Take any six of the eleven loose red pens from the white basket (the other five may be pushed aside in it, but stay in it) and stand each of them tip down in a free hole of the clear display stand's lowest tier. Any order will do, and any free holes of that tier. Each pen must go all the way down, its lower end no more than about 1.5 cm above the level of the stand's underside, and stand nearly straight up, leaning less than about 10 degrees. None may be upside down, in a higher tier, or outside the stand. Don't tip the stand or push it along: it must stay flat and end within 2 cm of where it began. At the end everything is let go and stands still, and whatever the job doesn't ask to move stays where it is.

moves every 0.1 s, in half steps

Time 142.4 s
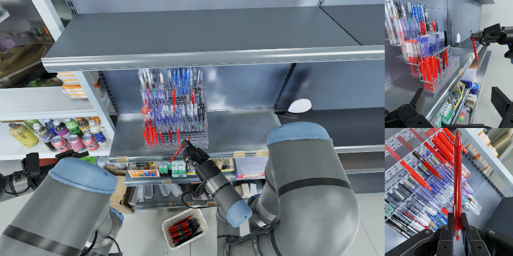C551 R493657360445500584434439457011 L412661340587518546547500412087

R500500500570500393490
R500500500570500393490
R502500499543500431490
R502500499520500470490
hold
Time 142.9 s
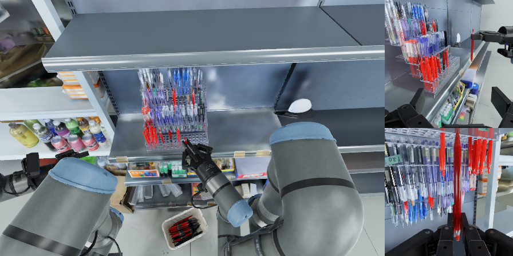C551 R493657360445500584416500445011 L412661340587518546547500412087

hold
hold
hold
R497500506
R490502519
R484504541
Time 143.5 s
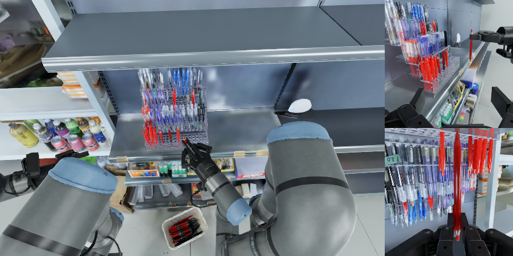C551 R492657361445499584416500445011 L412661340587518546547500412087

R482508566
R487512586
R495518595501500502490
R506520595
R515520582
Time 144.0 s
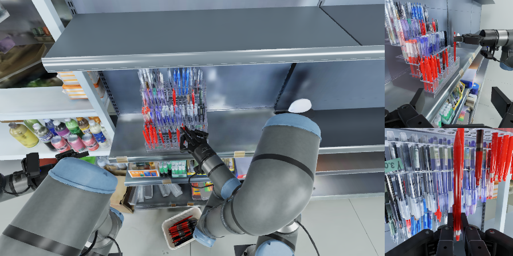C551 R491660381445499584416500445011 L412661340587518546547500412087

R514514557502502499490
R508508526
R501502506
hold
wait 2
R502508499501498502490
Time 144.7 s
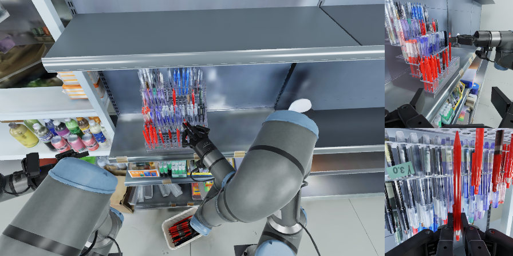C551 R492661386446498584416500446011 L412661340587518546547500412087

R501516497
R501528497
R499532498
R498524501
R498522501
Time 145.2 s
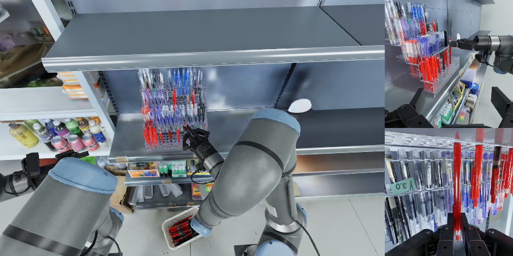C551 R492666385445497584416500445011 L412661340587518546547500412087

R498524501
R500522500
R500522500
R500524500
R500522500
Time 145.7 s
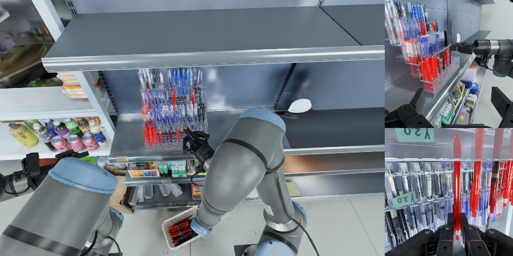C551 R492672385445498584416500445011 L412661340587518546547500412087

R500520500
R500520500
R500522500
R498518501
R500516500
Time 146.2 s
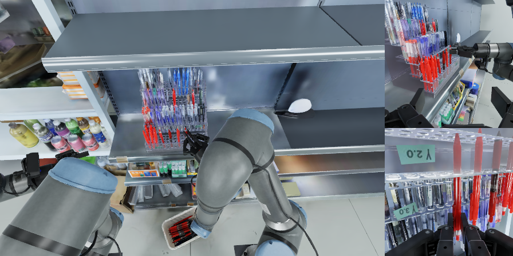C551 R492675385445497584416500445011 L412661340587518546547500412087

R500516500
R500512500
R498506501
hold
R500502500500500500514
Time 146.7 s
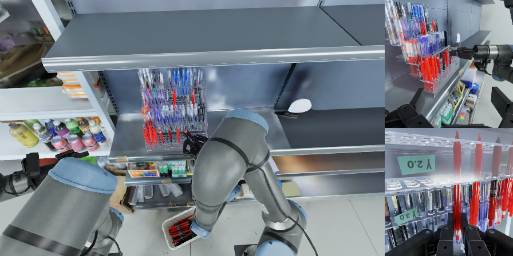C551 R492677385445497584416500445011 L412661340587518546547500412087

R500502500500500500508
R500502500500500500508
hold
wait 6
R503498494
R506496490
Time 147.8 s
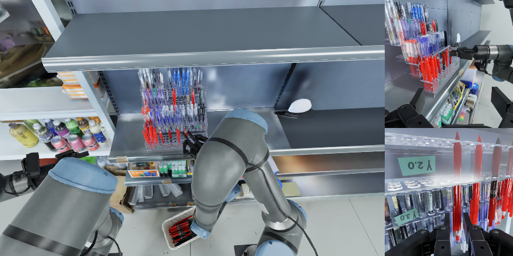C551 R492678385445497584416500445019 L412661340587518546547500412087

R508496486
R506494487
R506496487
R508486486
R510478485
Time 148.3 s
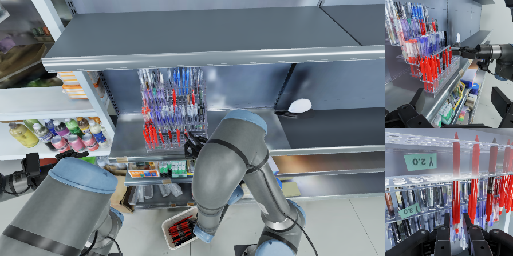C551 R494677383445497584416500445019 L412661340587518546547500412087

R511472482
R508480486
R504488491
R501496497
hold
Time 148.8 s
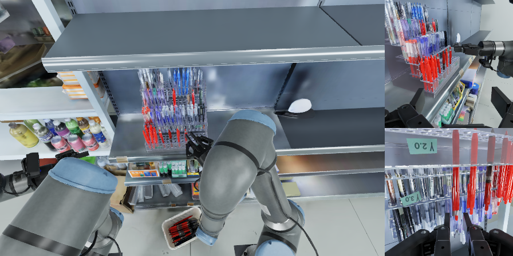C551 R496673380445497584416500445019 L412661340587518546547500412087

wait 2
R499498498498500501500
R500496496495498507500
R501494490488494516500
R503490485483490523500
R505488481477488529500
R505484476473488537500
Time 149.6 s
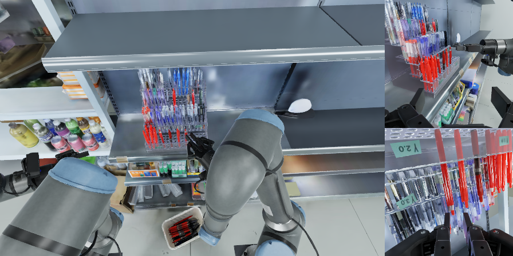C551 R496671378441498581420484442019 L412661340587518546547500412087

R506484474467486540500
R507484468465484543500
R509484467462482543500
R509486463460484544500
R510484462459484542500
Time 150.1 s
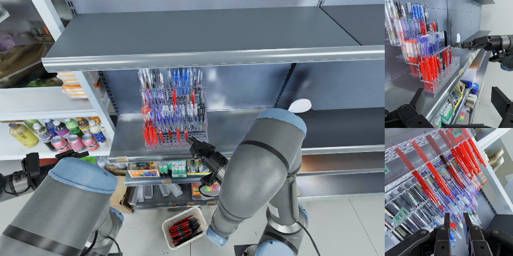C551 R497668371432499574439445443019 L412661340587518546547500412087

R509488460458484540500
R509486463459484537500
R510490465462486534500
R510490469466488529500
R507494473472490523500
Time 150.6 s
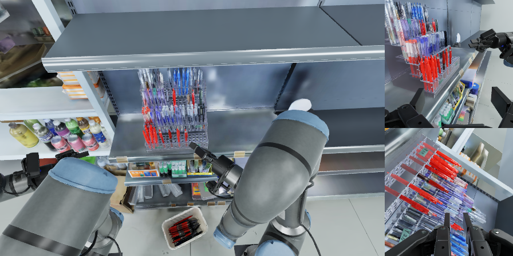C551 R499665362424500565465415460019 L412661340587518546547500412087

R505494481479494516500
R504498486487496510500
R503498494494498506500
hold
hold
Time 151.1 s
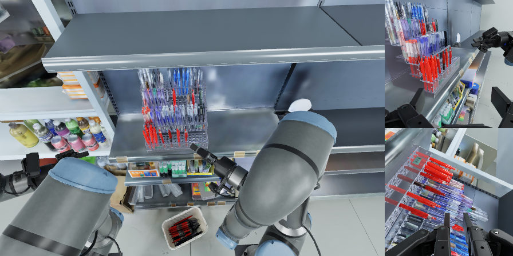C551 R500665359422500563474409467019 L412661340587518546547500412087

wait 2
R495508503497500499500
R479528507490498499500
R458560511477496497500
R435596515465494495500
R419630512454494492500
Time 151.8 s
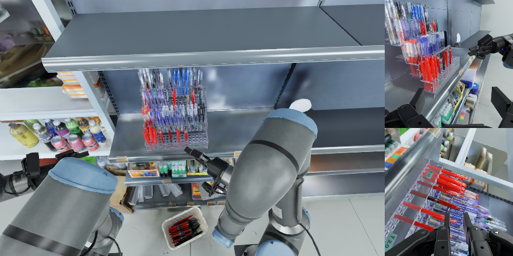C551 R492677362421511560472406481019 L412661340587518546547500412087

R409664511444494491500
R407694498436496488500
R411722489429500485500
R420746472426506480500
R435764459424510477500
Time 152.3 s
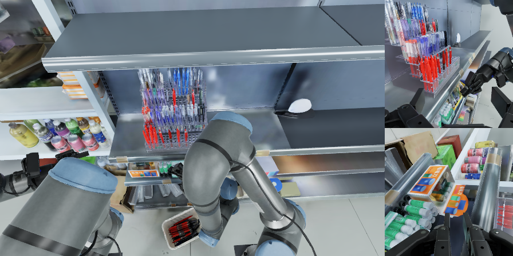C551 R474718361423544547464410524019 L412661340587518546547500412087

R456778440424516472500
R481784428425520469500
R507782413429526465500
R534774407435528463500
R560756399440532460500
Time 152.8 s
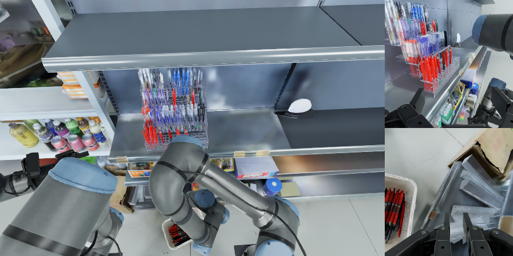C551 R472786342448583519455454577019 L412661340587518546547500412087

R578738400448532461500
R591710402455532459500
R599682411465530463500
R598650421473526465500
R588618436479522471500
